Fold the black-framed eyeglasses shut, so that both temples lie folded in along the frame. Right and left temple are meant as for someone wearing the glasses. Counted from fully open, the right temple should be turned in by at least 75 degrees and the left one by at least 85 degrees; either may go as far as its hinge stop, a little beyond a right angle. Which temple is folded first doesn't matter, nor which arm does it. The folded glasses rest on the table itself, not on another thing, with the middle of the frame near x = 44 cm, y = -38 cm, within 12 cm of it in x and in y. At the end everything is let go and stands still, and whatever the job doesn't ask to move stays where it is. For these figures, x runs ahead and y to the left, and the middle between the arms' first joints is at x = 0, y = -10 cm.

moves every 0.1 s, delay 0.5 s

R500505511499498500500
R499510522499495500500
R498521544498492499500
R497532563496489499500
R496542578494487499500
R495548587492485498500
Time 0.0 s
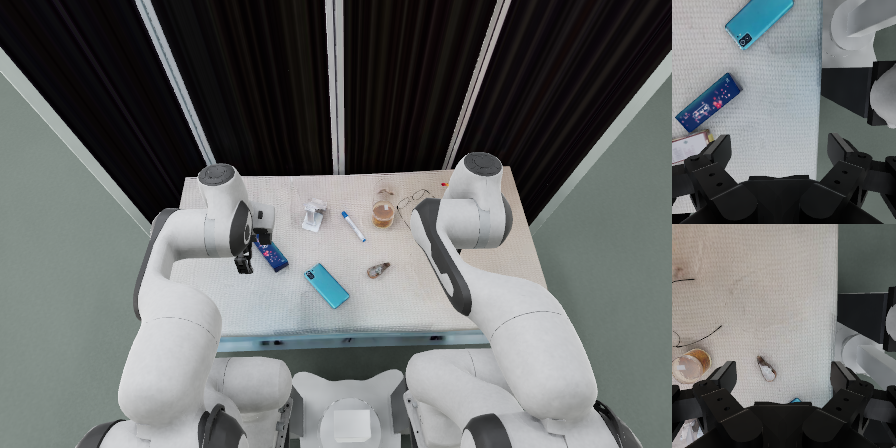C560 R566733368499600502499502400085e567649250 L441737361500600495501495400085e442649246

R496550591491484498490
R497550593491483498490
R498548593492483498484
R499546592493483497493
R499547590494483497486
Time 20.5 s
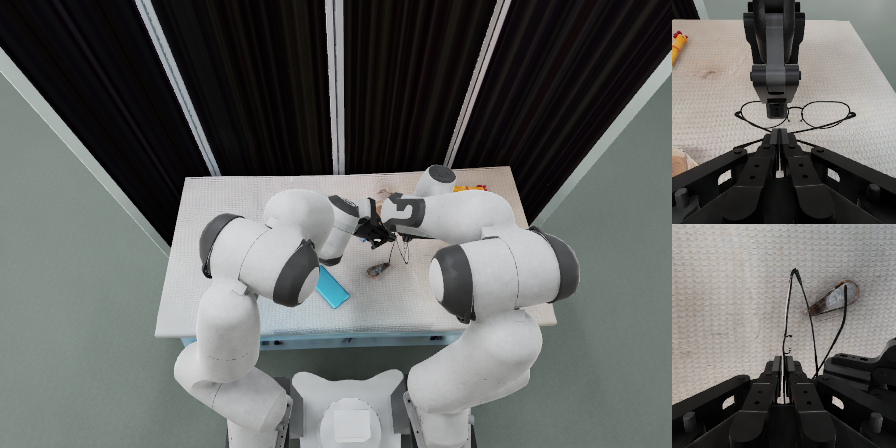C560 R551783399487599499401487497004e563645311 L541781397578563499500498400001e464657323

L500504499
L500504498
L500504498
L500503499
L501502500
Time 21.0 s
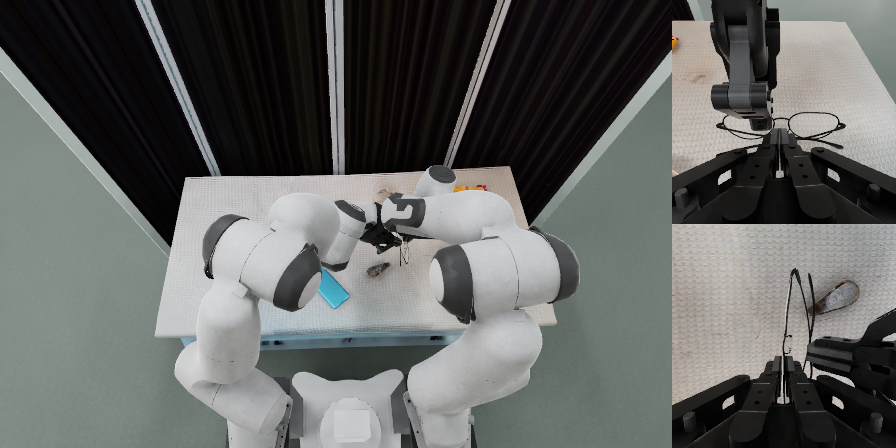C560 R551783398487599499401487497004e563645311 L544781394578563499500498400001e466656321

hold
hold
hold
hold
hold
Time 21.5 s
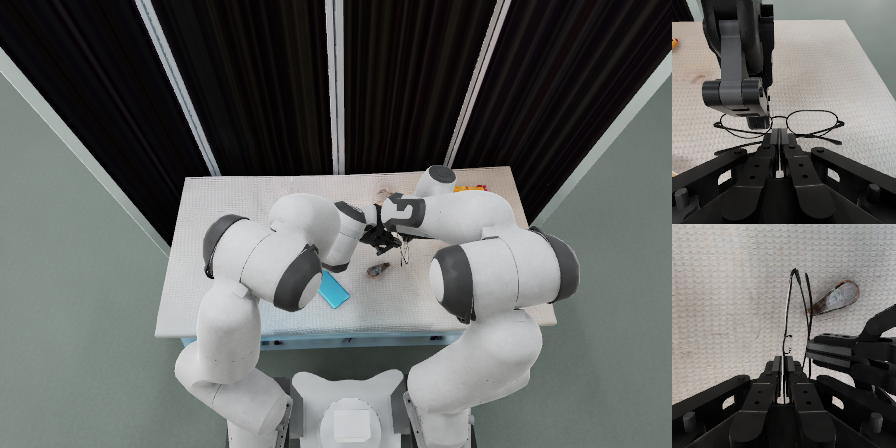C560 R551783398487599499401487497004e563645311 L544781393578563500500500400001e466656321

R509503500500500498496 L491497502
R517505500500500496496 L481493502
R530512500500500489496 L465487502
R541519499499499482496 L452480499
R540527500499501476496 L445475495
R535534501498501473496 L443472493499503499499
R524538503498501472496 L452474491499503499499
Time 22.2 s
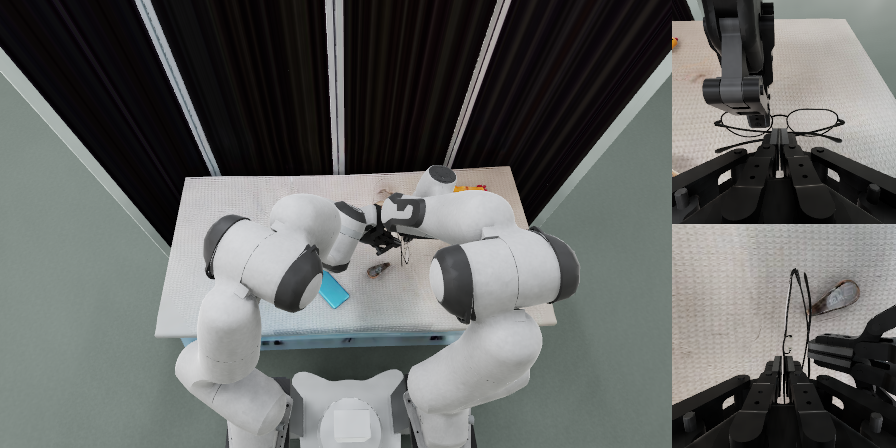C560 R552783399487599499401487498004e563645311 L543782394578563500500500400001e466656321

R515540505498501472496 L463479489499503499499
R508536509499501475496 L478486488498503499499
R507531513500501478496 L489492487498503500499
R508523515500500484496 L495495488498504500499
R508516517501500488496 L497497490498504500499
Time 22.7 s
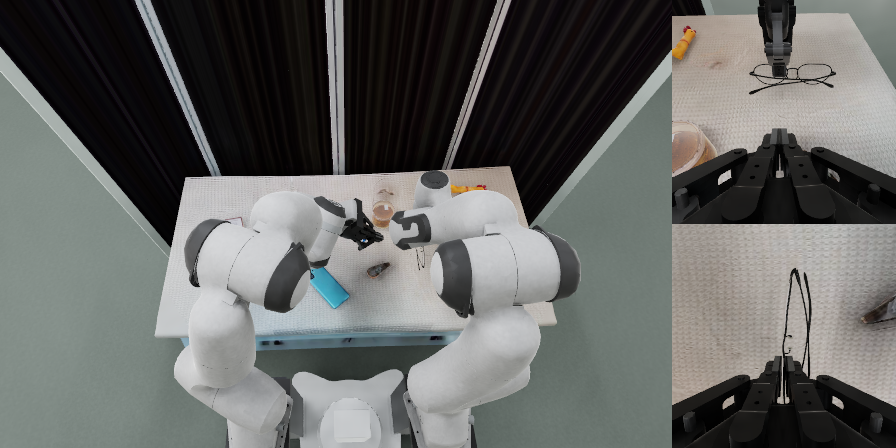C560 R565787397508600500400508496004e564646312 L530778397577564502502501400001e461653318

R508510517502501492496 L497497491498504500499
R509506515502502495496e478512511 L497497491498503500499
R509503513502502496496e482509508 L496496493
R507502512501502496496 L496496495
R504503511501500496496 L498496497
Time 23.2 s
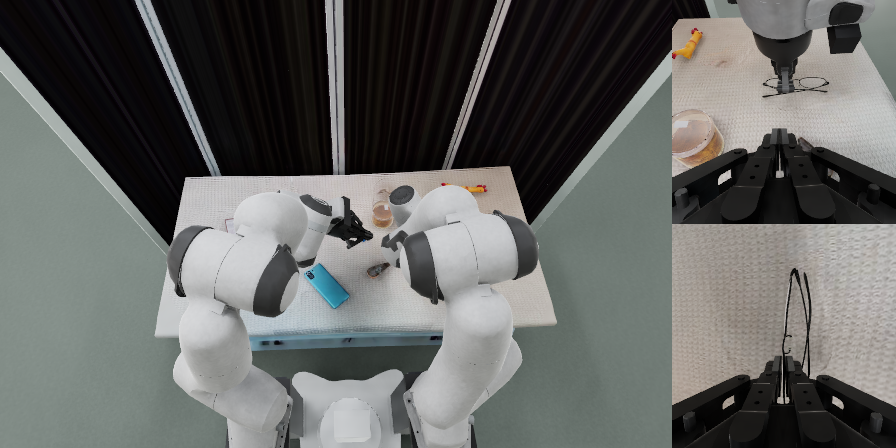C560 R567799395534594498406533495004e552651321 L521774396578563503502502400001e456650314

R504503510500500497496 L500497499
R504503510500500497496 L501498500
R504503508
R503502505
R501501501 L500502501
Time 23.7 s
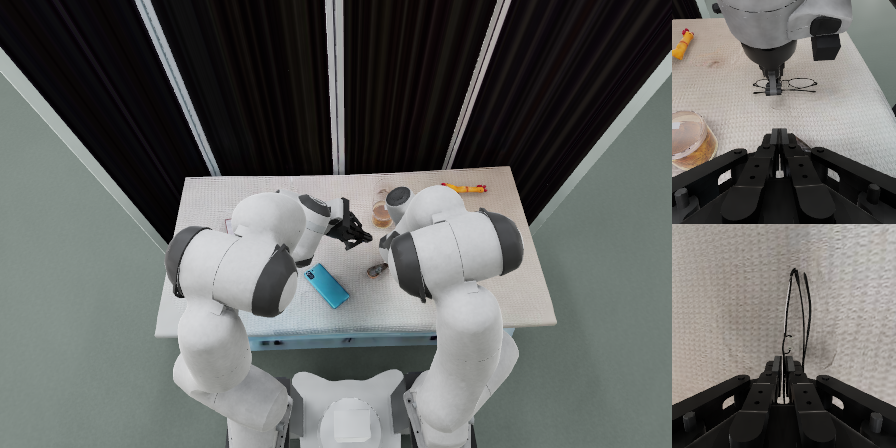C560 R568800396536593498407536497004e547653323 L520774394578563500499501400001e455650314

L500502501
R499498498 L500502501
R499498498 L500502501
R499498498 L500502501
R499498498
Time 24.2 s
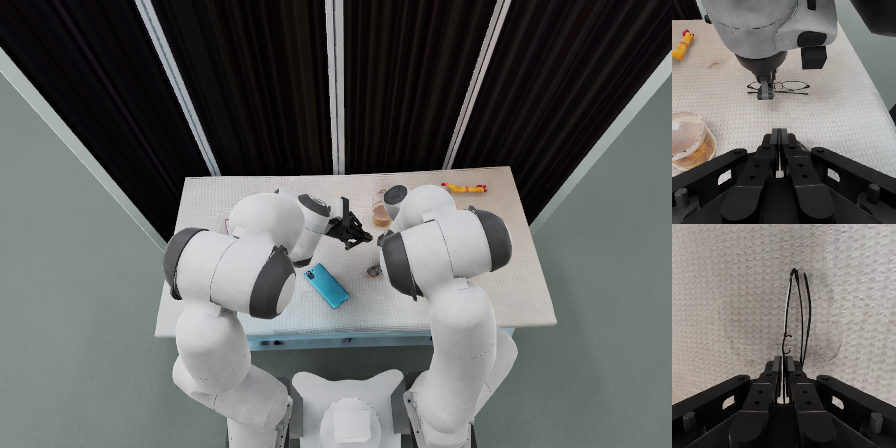C560 R569801399539592499408539497004e544655325 L521772394578563500500500400001e455649313

R499498498 L500502501
R499498498
R499498498
R499498498
R498498498500500501514
R497498498500500501507
R497498498500500500518
R496499497500500500508e488501495
R496500497500500500521e484502495
R496500497500500500512
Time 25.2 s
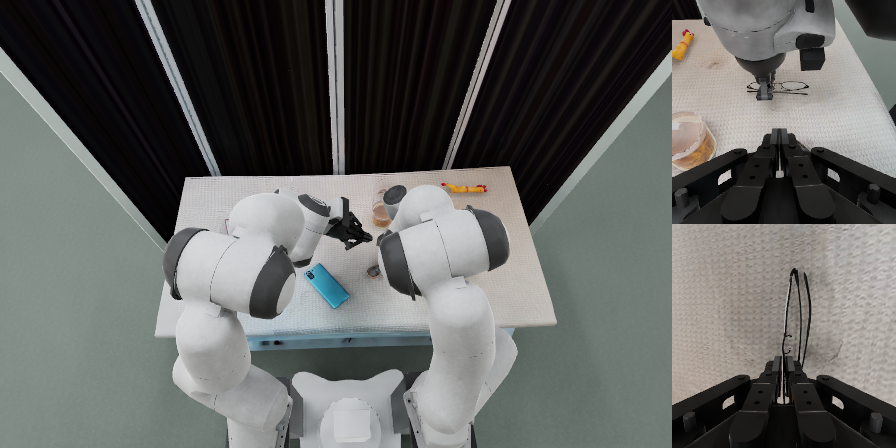C560 R569801399539592499408539497004e544655325 L521773394578563500500500400001e455649313

R491497498500499499511
R488494498e484501490
R488477498e492492479
R489461498
R489451498
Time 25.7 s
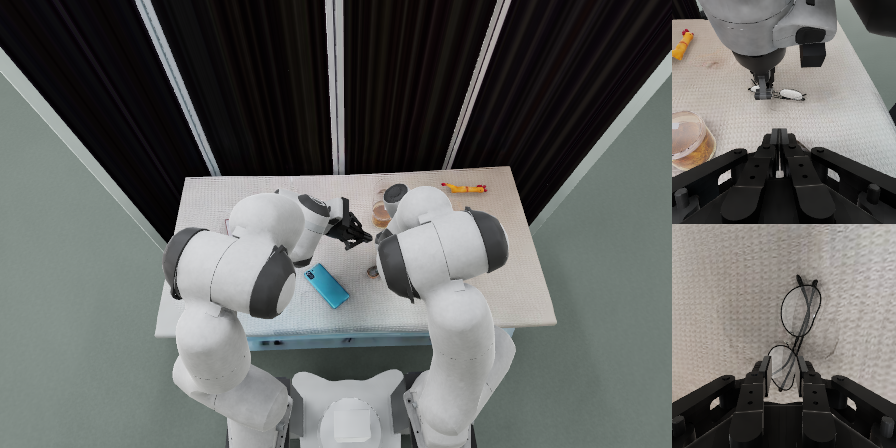C560 R568800399538593499407537498028e542655324 L521773393578563499500500400001e455649313

R490445498
R494452499e534478469
R497460499e531483476
R500475499
R501488499501501497500
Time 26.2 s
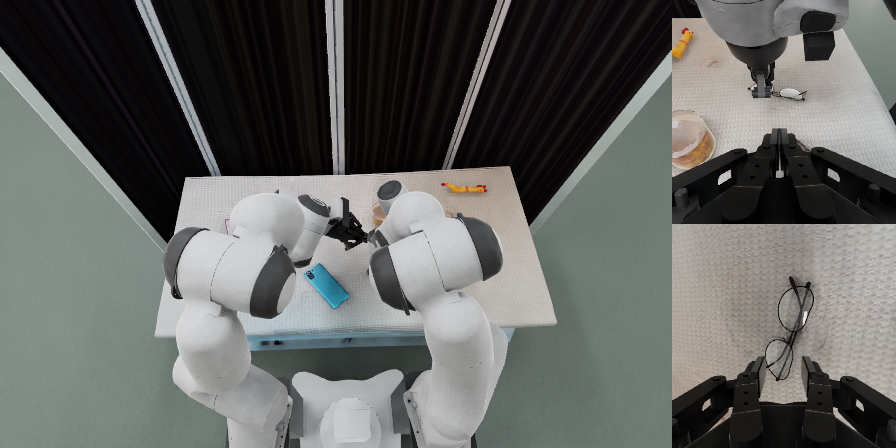C560 R564795400539592500408539497034e539654319 L520773393578563499500500400001e455649313

R503495500501501496500
R505497501501501495500
R505497502502501495500
R505497502502501495500
R504498502502501496500
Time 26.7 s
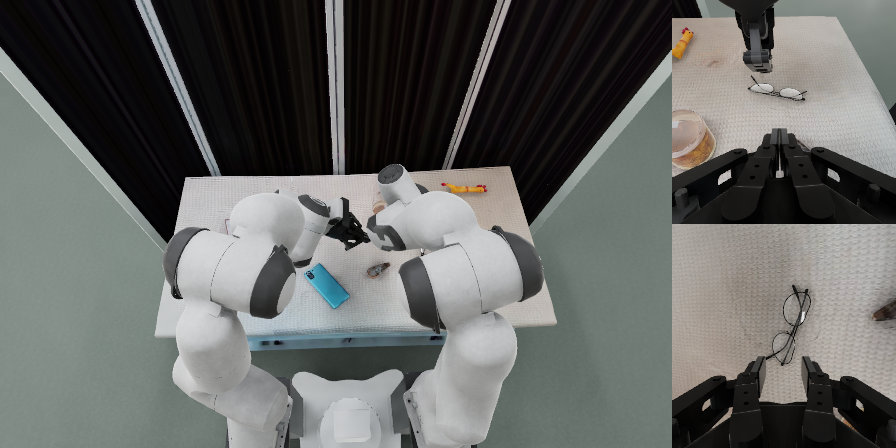C560 R561779399535593498407535496034e550646309 L520773394578563500500500400001e455649313

R502498502
R502499502
R501499501
R501500501
hold
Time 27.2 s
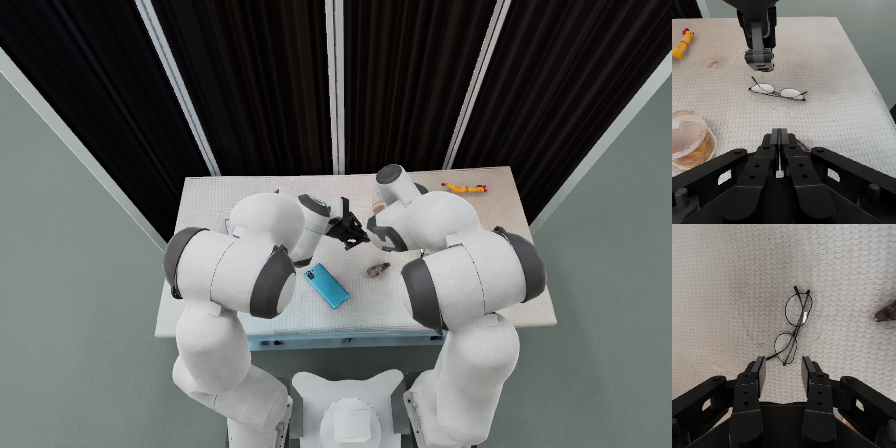C560 R561778399537593498407537497034e550646308 L520773394578563500500500400001e455649313

hold
hold
hold
hold
hold
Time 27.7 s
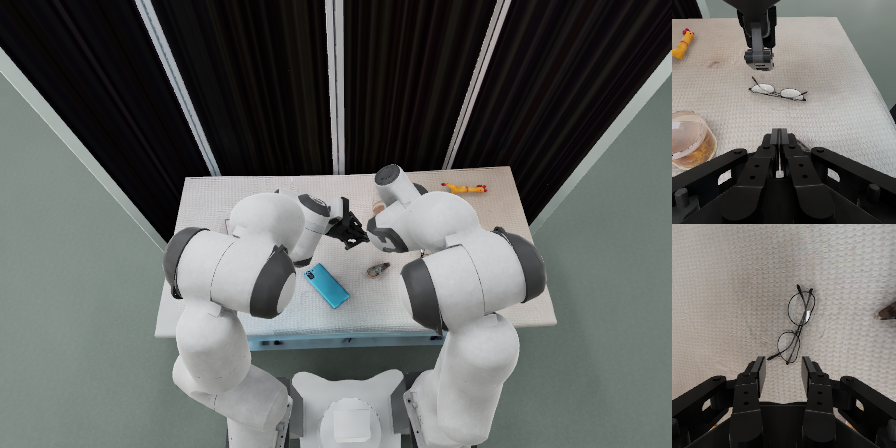C560 R561778399539592499408539498034e550646308 L521773394578563500500500400001e455649313

hold
hold
hold
hold
hold
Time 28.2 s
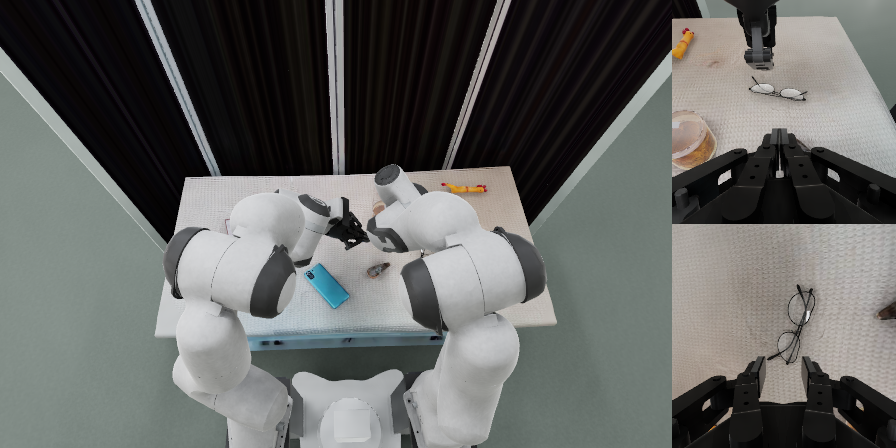C560 R561778399539592499408539498034e550646308 L521773394578563500500500400001e455649314

hold
hold
hold
hold
hold
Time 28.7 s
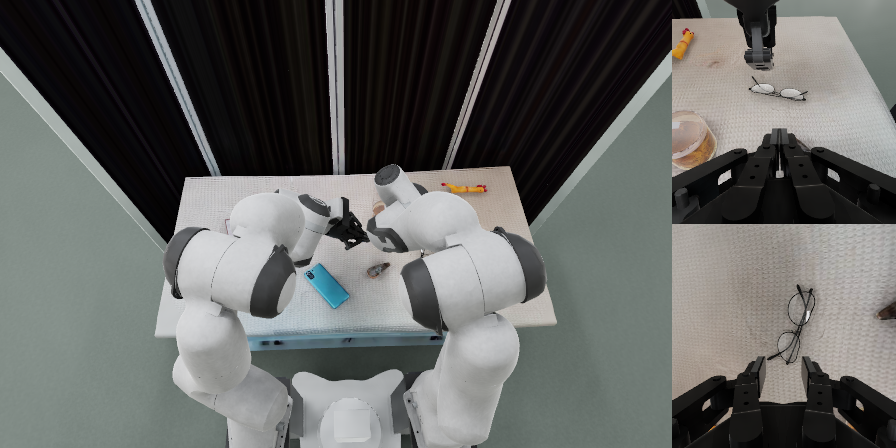C560 R561778399539592499408539498034e550646308 L521773394578563500500500400001e455649314

done
